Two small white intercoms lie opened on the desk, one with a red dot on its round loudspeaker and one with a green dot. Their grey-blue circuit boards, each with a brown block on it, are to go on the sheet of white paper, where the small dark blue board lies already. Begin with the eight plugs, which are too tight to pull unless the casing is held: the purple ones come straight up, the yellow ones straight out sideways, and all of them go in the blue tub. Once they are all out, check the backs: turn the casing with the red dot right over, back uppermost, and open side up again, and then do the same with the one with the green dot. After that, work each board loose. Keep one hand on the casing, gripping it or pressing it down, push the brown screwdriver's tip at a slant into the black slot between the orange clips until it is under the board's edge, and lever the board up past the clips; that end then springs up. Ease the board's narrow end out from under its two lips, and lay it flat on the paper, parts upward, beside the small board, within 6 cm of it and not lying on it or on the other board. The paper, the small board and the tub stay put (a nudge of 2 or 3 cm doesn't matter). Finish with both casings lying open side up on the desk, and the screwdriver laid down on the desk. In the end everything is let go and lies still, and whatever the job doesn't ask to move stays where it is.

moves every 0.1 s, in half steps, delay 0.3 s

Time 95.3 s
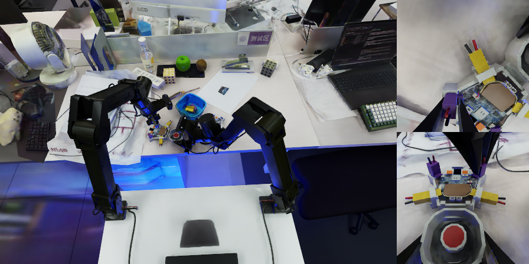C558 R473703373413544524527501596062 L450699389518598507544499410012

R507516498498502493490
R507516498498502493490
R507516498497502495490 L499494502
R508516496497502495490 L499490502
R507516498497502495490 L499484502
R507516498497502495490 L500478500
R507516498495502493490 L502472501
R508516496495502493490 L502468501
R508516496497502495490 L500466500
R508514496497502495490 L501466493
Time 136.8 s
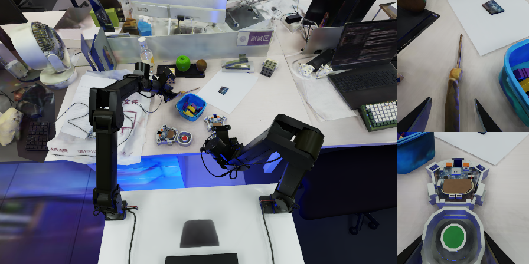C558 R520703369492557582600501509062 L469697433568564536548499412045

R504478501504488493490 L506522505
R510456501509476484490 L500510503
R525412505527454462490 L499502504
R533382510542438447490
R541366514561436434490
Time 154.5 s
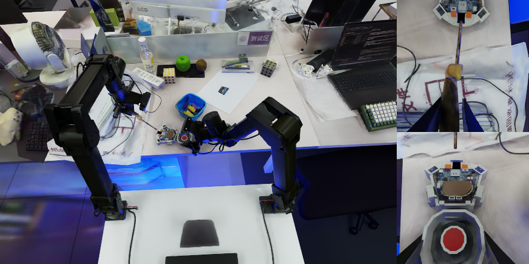C558 R482703369420556521526500597062 L430673383509600498476501403020

R504508498
R504508498
R503508500 L506512500
R504508498 L511524499500500503490
R504508498 L511526499
R504508498 L513520503
R504508498 L506516505
R504508498 L502516504
R504506498 L502516504
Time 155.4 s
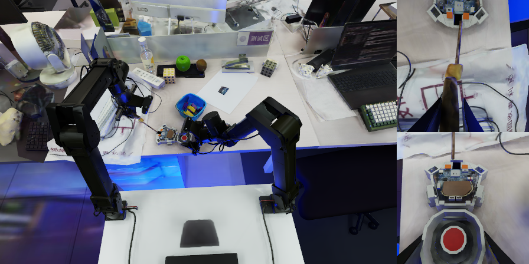C558 R481703369420556521526500597062 L432677382508600497475499403020

R504506498 L503516503
R504508498 L509516502
R504506498 L512516502
R504506498 L514516502
R504506498 L517516501
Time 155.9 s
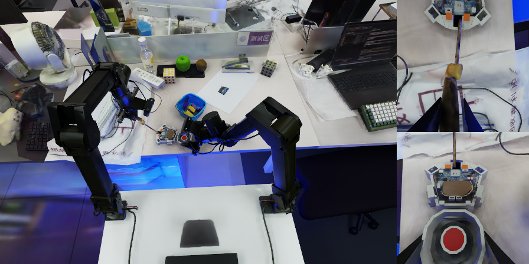C558 R481703369420556521526500597062 L432681382509600497476499403020

R503506497 L512510502
R503506497 L505504504
R504508498 L496508505498498487490
R504506498 L490516505495498478490
R504506498 L489522507493500468490
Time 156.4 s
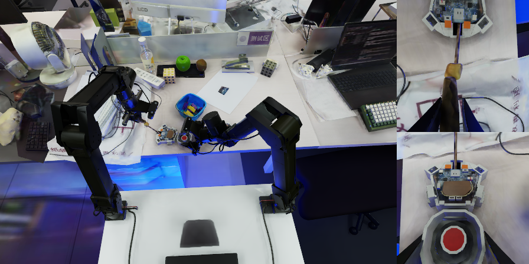C558 R481703369420556521526500597062 L435684382508600498475500403020

R504506498 L492526506491502464490
R504506498 L492526506493502462490
R504506498 L493526505491502464490
R504506498 L493526505491502464490
R504506498 L493528505491502464490
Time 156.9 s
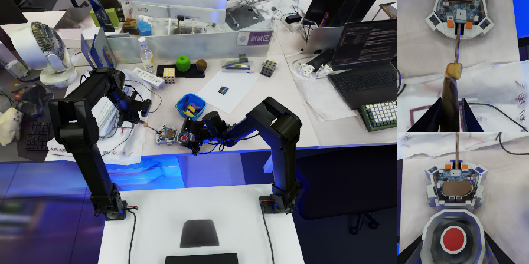C558 R481703369420556521526500597062 L432687383527596493478500403020

R504506498 L496526505493502465490
R504506498 L497526503494502466490
R504506498 L488512505497502479490
R504506498 L475498508499502489490
R503506497 L467484508501502498490
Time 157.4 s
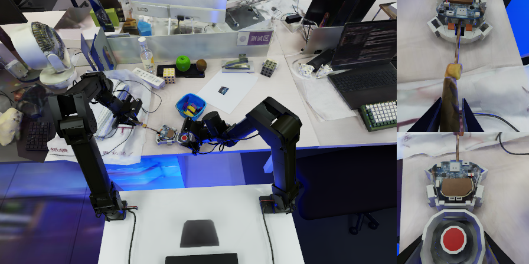C558 R481703369420556521526500597062 L430694384554583487477499403020

R503506497 L465478504499500502490
R503506500 L473470501498500509490
R503506500 L480464499498500512490
R504506498 L493476496499500507490
R504506498 L501486496
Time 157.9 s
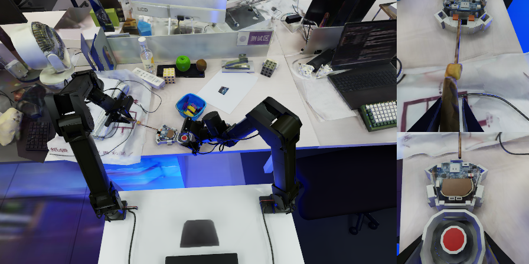C558 R481703369420556521526500597062 L423691386556582488477501403020

R503506500 L503498497
R504506498 L503500497
R504506498 L504500495
R504506498 L504500498
R504506498
R504506498
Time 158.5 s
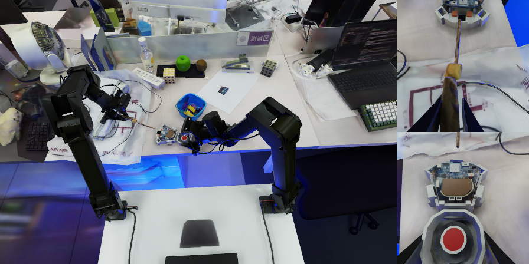C558 R481703369420556521526500597062 L421687386552585488476501403020

R504506498
R504506498
R504502498497500497526 L513490519500488503490
R503498497497500497526 L523482538503476505490
R498480499498500496522 L560488574508462506490
R489450507501500498505 L587494602510452503490
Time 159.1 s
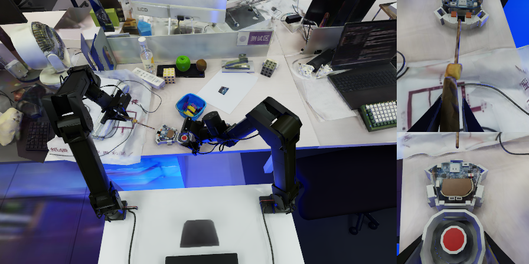C558 R482703369420556521526500597063 L421687386552585488478500403020

R459424518501500493500 L608506617511450496490
R425402523499498492500 L608514620511448491490
R411416522498498487500 L605528620509450486490
R415442520496500483500 L604528622510452482490
R439482514496500486500 L608534620509456474490
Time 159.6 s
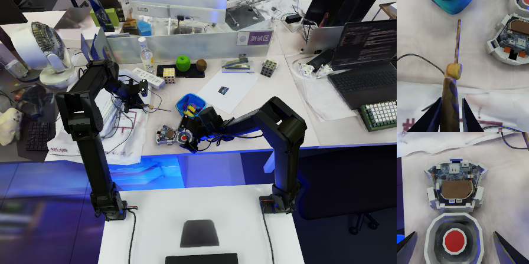C558 R479699370426565519526502597087 L439686404550586506506503400020

R461502509498500493500 L608538617507456470490
R478498508 L589544599506462468490
R482482509504500508500 L572546585506468468490
R481470507504500511500 L543536557507480477490
R481468507505500512500 L520524538508488488490
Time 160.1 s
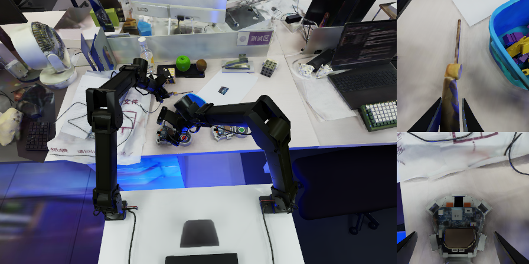C558 R466694373436575516525501597087 L464697428557578526539502408020

R481468507505500512500 L503508524508494496490
R482470509505500512500 L499504517506496500490
R486474507504498508500 L497502513
R489480504502498507500 L497504510
R494486500 L495504509
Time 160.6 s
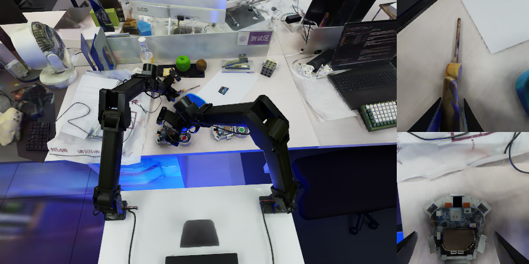C558 R465694373435574517526501597087 L472704436563570533550497413020

R498494499 L497502510
L496502507
L496502507
L496504505
hold
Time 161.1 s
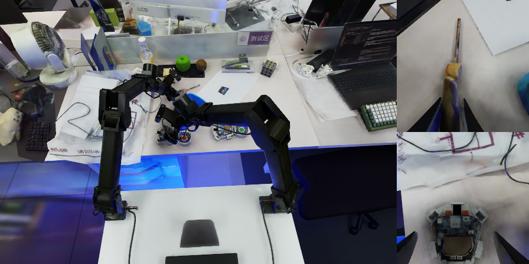C558 R463691374433572517525501597087 L472704437563570534550497414020

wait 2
R496512502 L499502502502500501530
R490522502 L500502500500500500530
R486534504503498500500 L494476495500500500523
R485542503 L489448491498502499505
R483536504 L483406486
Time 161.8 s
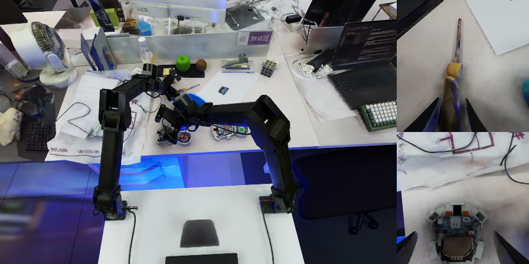C558 R463692374432572517525501597087 L472705438562570536551499414034

R485534506 L480370486
R488520505 L486382488
R495510503 L494412485
R497502503 L500458484
R499504504 L505476488
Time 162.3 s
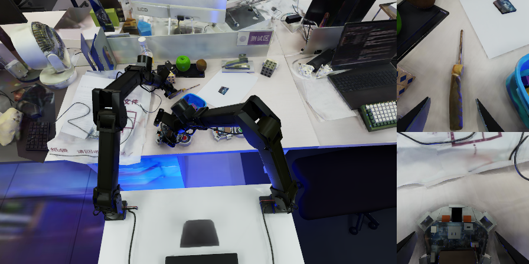C558 R460699374432572516524501597087 L468690436561571536552499415048

R499504504 L507480495
R497504503 L507480495504502495500
R499504502 L507480495504502495500
R500504500 L507478498504504495500
L507482501
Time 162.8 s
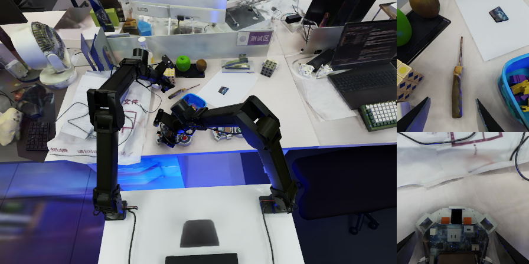C558 R460699374432571517524501597087 L466685435560572535552498415048

L504492498
L501498496
hold
hold
hold
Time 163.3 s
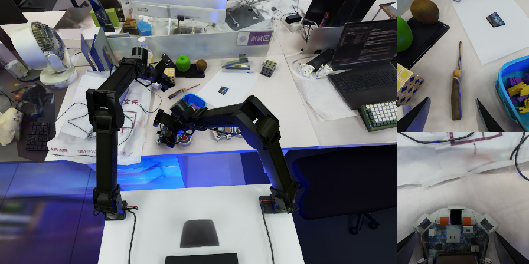C558 R460700375433572517525500597087 L467682435562570535551498414048

hold
R500500500500500500460
R500500500500500500460
R500500500500500500460
R500500500500500500460
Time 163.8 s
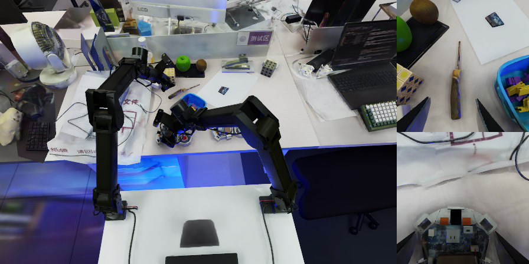C558 R460700375433572517524500597080 L467682435562570535551498414048

R500500500500500500460
R500500500500500500460
hold
hold
hold
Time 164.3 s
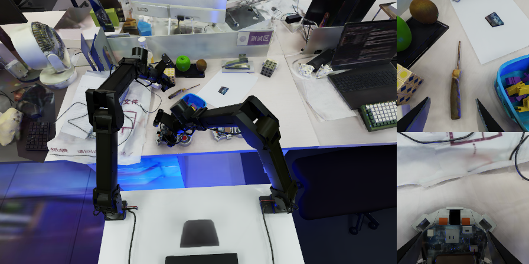C558 R460700375433572517525500597072 L467682435562570535551498414048

hold
R492498501
R483494504
R494478510498506499490
R510462516497512495490
R550440543495524493490
R584420565495532493490
R611424586495538490490
R622436585493536489490
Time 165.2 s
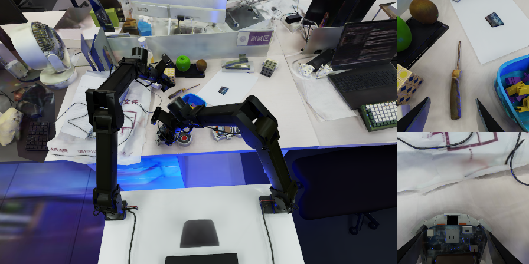C558 R460695377436574520529500596072 L467682435562570535551498414048

R626460580491534489490
R630472581491534489490
R632490583491534489490
R630502581492532491490
R626522577492532491490
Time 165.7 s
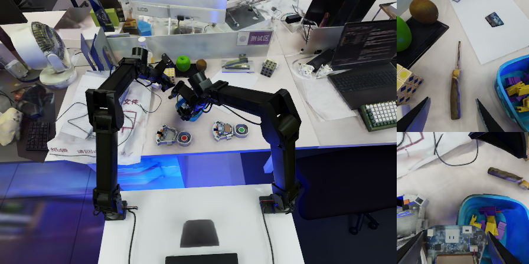C558 R485682397447579532553501585072 L467682435562570535551498414048

R623542578492532491490
R611558567491530489490
R599560560492528491490
R566552540494520495490
R539544525497514497490
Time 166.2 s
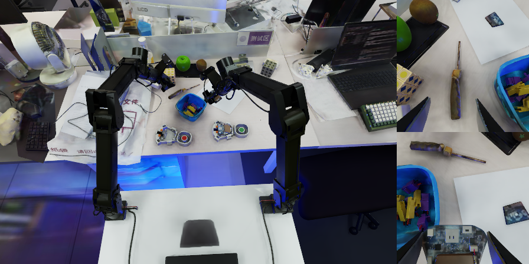C558 R515686417463584540574501567072 L467682435562570535551498414048

R512520513500508500490
R503506505
hold
hold
hold
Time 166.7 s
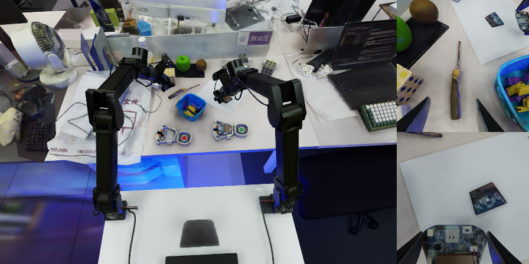C558 R527697424472587541582500558072 L467682435562570535551498414048

hold
hold
hold
hold
hold
R503508500
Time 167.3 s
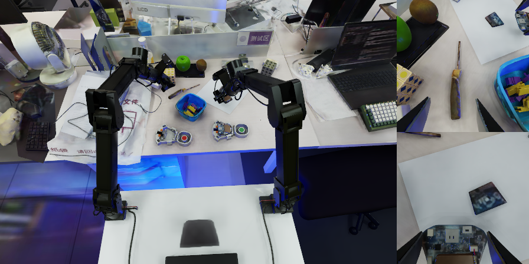C558 R527697424472587541582500557072 L467682435562570535551498414048

R504520498499500502490
R503528500
R502532501
R500534500
R498532499
R498520499
R497510500
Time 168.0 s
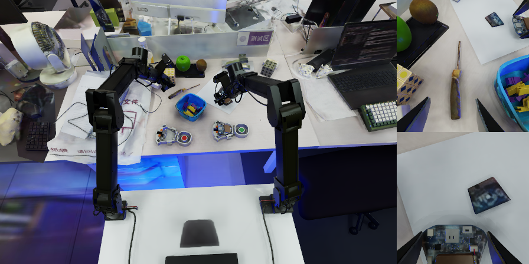C558 R528702424472587541583500556072 L467682435562570535551498414048

R497504500
R497504500
R497504500
R498504499
hold
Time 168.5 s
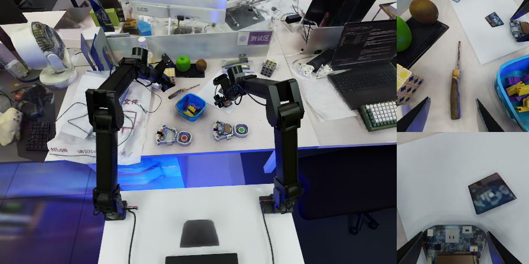C558 R528704424472587541583500556072 L467682435562570535551498414048

hold
hold
R500500500497500500516
R499500502497500500516
R501500498498500499514
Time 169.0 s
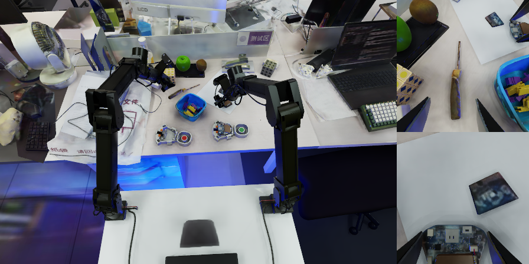C558 R528705424472587541583501556072 L467682435562570535551498414048

R501502496
R501502496
hold
hold
R503482484500486500500
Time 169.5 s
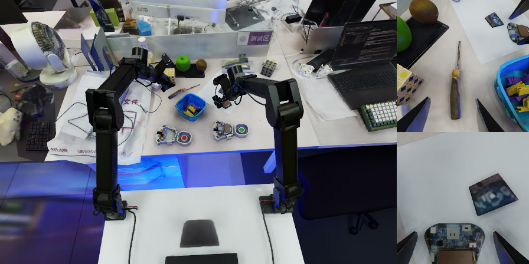C558 R528705424471587540583501556087 L467682435562570535551498414048

R503466469497470500500
R499446426498442506500
R498436391501422508500
R494440361506412515500
R492448352510412522500
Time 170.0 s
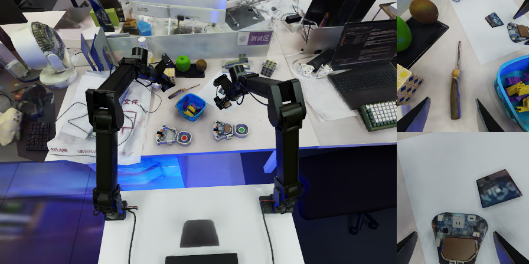C558 R529702420467588535575502566087 L467682435562570535551498414048

R489464358515418529500
R486474371520422532500
R484492411518442528500
R485504443515460523500
R489504475510480513500
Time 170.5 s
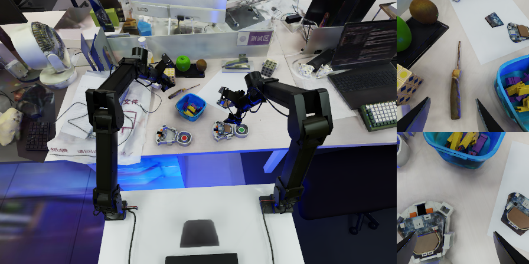C558 R529690389440580510522504597087 L467682435562570535551498414048

R491496492506492508500
R493492499503498505500
R494494498
R495494496
R495494496
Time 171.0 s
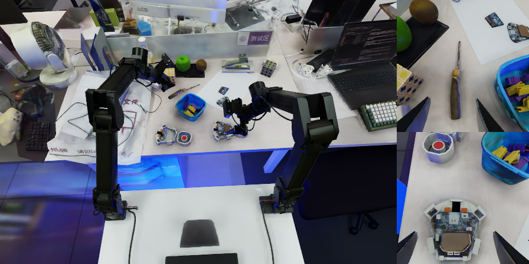C558 R528691379431573502500497600087 L467682435562570535551498414048

R495496496
R497498497
hold
hold
hold
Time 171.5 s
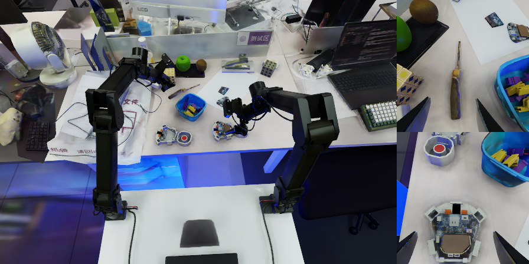C558 R527691379430571502500497600087 L467682435562570535551498414048

R494512500
R487524500500502500500
R484536500500506500500
R483540501497508500500
R485538506498506499500
R486536507
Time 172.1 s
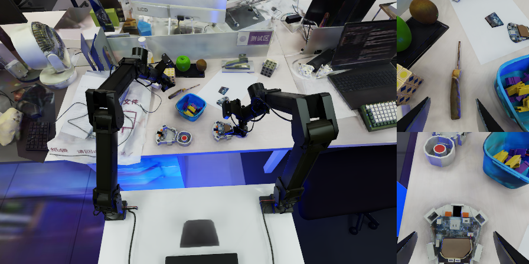C558 R525693378429571502500497600087 L467682435562570535551498414048

R495526506
R500516506
R503508505
R505508504
R505508504
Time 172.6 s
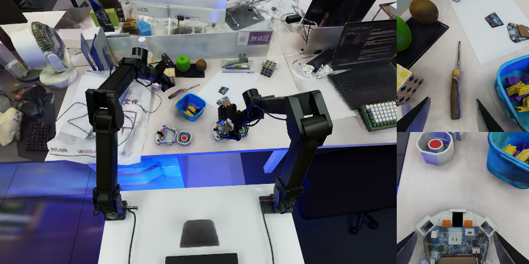C558 R522699378428570503502498600087 L467682435562570535551498414048

R505508504
R503506503
R502504501
hold
hold
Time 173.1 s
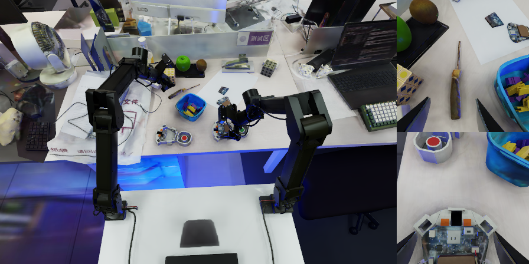C558 R522699379429571503502498600087 L467682435562570535551498414048

hold
R500500500500500500460
R500500500500500500460
R500500500500500500460
R500500500500500500460
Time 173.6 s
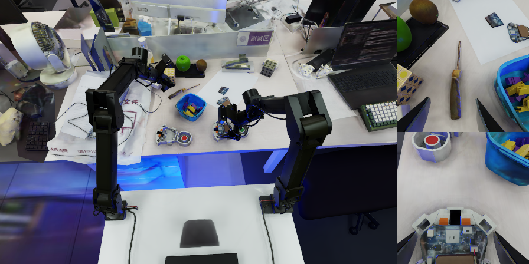C558 R522700379430571504503498600080 L467682435562570535551498414048

R500500500500500500460
R500500500500500500460
hold
hold
hold
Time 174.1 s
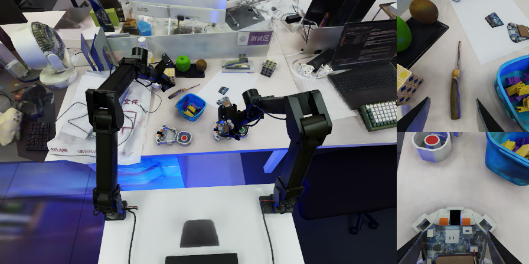C558 R522700379430571504503498600072 L467682435562570535551498414048

hold
R493498499
R484494500
R484484507495508496490
R488476514491516492490
R511470549483544480490
R528470579472568471490
R546478607470588470490
R557492619470596470490
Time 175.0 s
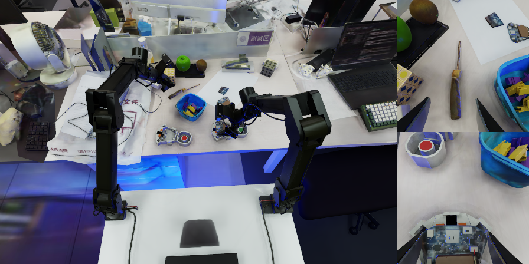C558 R520698381433574506510502599072 L467682435562570535551498414048

R566504624475602474490
R569506629482606477490
R571510630490608484490
R571512630498608487490
R569518623506608490490
